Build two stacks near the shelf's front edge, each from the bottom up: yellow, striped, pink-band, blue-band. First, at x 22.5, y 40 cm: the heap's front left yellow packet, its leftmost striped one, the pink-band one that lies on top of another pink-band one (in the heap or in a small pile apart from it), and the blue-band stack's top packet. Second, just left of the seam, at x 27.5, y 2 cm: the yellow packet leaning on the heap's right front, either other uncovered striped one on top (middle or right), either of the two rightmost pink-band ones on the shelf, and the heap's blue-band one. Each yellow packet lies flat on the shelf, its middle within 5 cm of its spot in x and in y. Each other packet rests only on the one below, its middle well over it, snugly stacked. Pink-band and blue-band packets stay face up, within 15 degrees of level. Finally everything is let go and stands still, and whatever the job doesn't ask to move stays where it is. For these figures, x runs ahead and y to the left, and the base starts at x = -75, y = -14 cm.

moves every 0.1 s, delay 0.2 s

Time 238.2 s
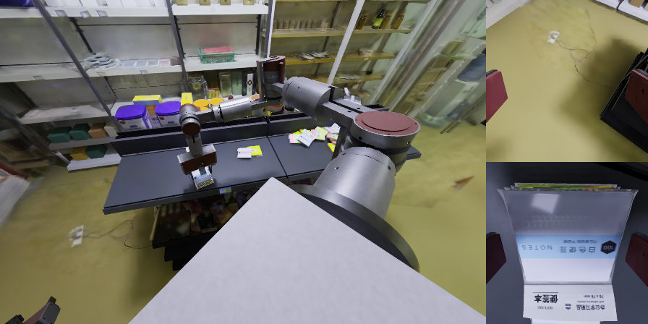C548 R454666375493599509412498452084e533574398 L323704250442566548564501577084e426660155 E451549

R500487500
R499486501
R500486501
R500490500
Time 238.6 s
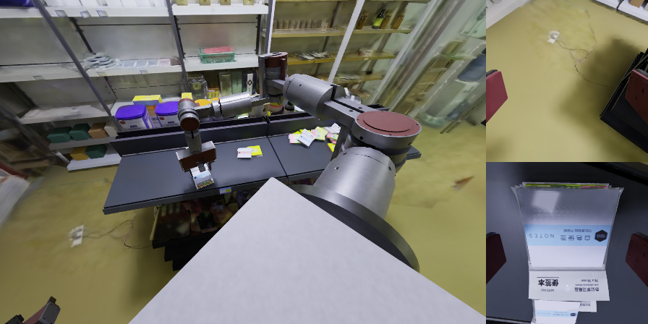C548 R454661376493599509412498453084e533572398 L323704250442566548564501577084e426660155 E451549

R500496500
hold
hold
hold
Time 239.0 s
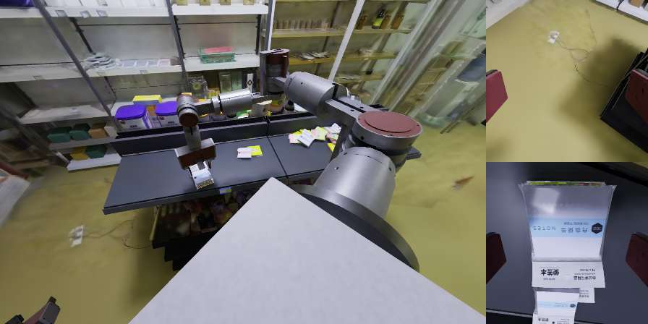C548 R454658376493599509412498453084e534570399 L323704250442566548564501577084e426660156 E451549

B498496499
B495492499
B492488500
B490485500
B489484500
B489483500
B489483500
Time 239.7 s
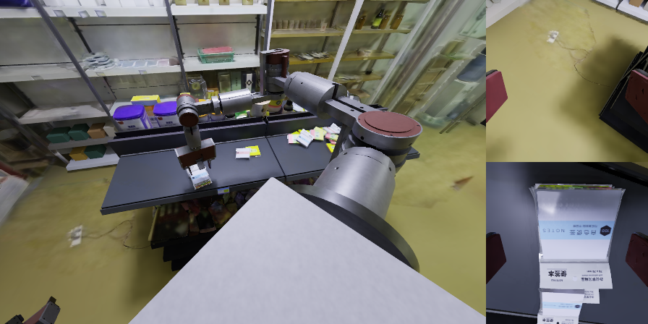C548 R456655376493599509412498452084e535567399 L326701250442566547564501577084e428657156 E451549

B489483499
B489484499
B489484500
B489484500
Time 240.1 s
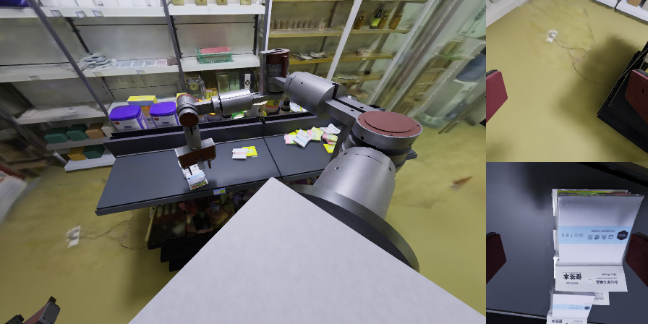C548 R451655376493599509412498452084e531567399 L321701249442566547564501577084e424657156 E451549

B489484500
B489483500
B489483500
B489483500
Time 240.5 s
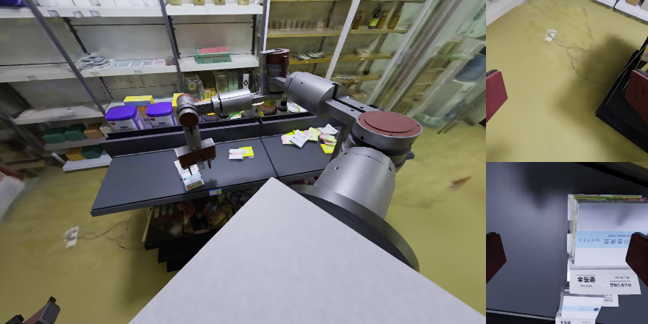C548 R452654378493599509412498452084e531566401 L321700252442566548564501577084e424656158 E451549

B489483500
B489484500
B489484500
B489484500
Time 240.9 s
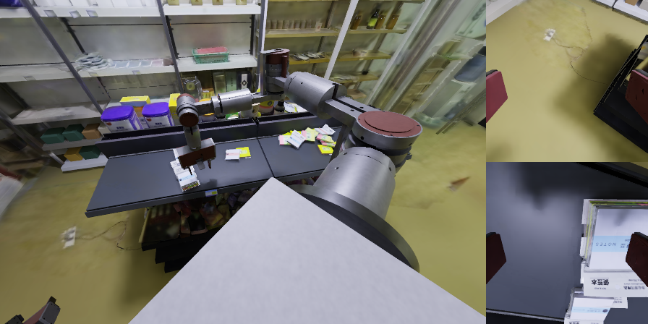C548 R453654376492599509413498451084e532566401 L325700248441566547563501578084e429656156 E451549

B490484500
B490484500
B489483500
B489483500
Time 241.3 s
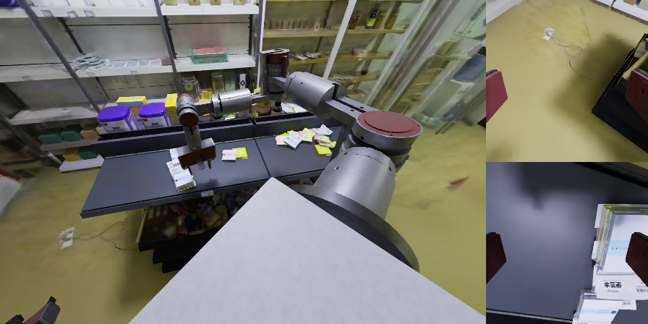C548 R453654377493599509412498452084e533566400 L323700251442566547564501577084e426656157 E451549

B489483500
B489483500
B489484500
B489484500
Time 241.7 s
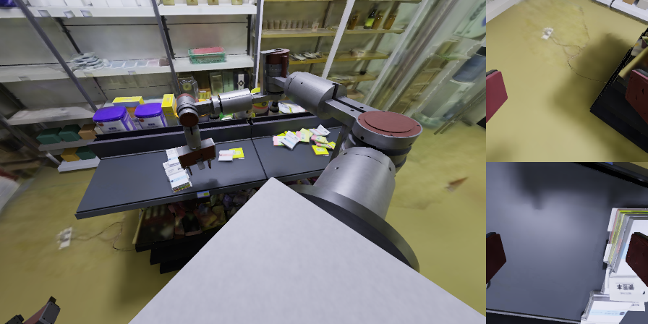C548 R453654375493599509412498452084e532567399 L324701248442566547563501577084e427657155 E451549

B489484500
B489484500
B489483500
B489483500
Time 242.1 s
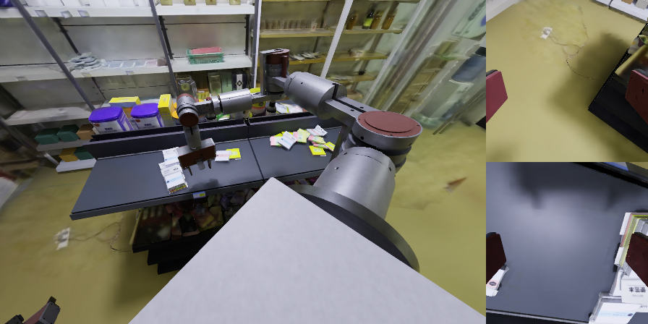C548 R450654376493599509412498452084e530567400 L320701250442566547564501577084e423657156 E451549

B489483500
B489484500
B489484500
B489484500
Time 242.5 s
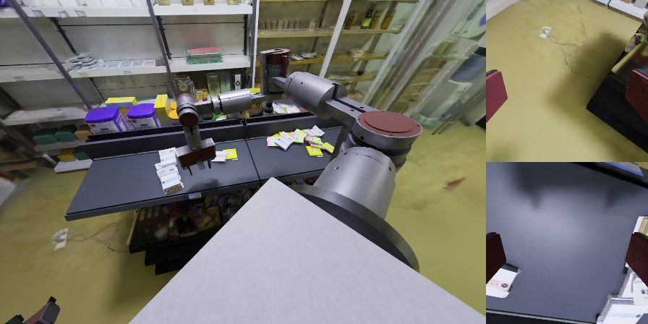C548 R452655376492599509413498451084e531567400 L323701248441566547563501578084e427657155 E451549

B490484500
B489483500
B489483500
B489483500
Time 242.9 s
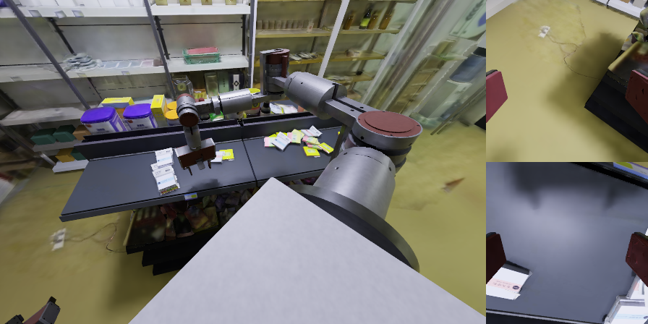C547 R454659376493599509412498452084e533571399 L324705250442566547564501577084e427661156 E451549

B489483500
B489484500
B489484500
B489484500
